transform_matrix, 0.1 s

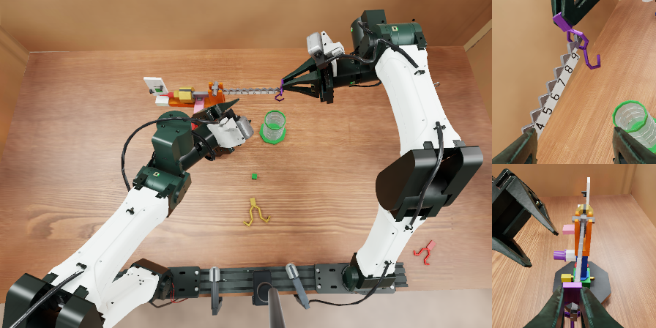R 412 -69 290, -1 96 -28, 100 0 -3, 11. L 362 36 251, 69 -69 -23, -66 -47 -58, 51. Camera 61 25 785, 32 0 -95, -2 -100 -1
right matrix: 0.027 1.000 -0.010 0.412 0.284 0.002 0.959 -0.069 0.958 -0.029 -0.284 0.290; gripper: 0.011
left matrix: -0.292 -0.665 0.688 0.362 -0.557 -0.466 -0.687 0.036 0.777 -0.584 -0.234 0.251; gripper: 0.051

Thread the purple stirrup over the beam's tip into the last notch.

right matrix: 0.017 1.000 -0.007 0.413 0.284 0.002 0.959 -0.066 0.959 -0.018 -0.284 0.289; gripper: 0.000
left matrix: -0.291 -0.664 0.688 0.362 -0.557 -0.467 -0.686 0.036 0.778 -0.583 -0.235 0.252
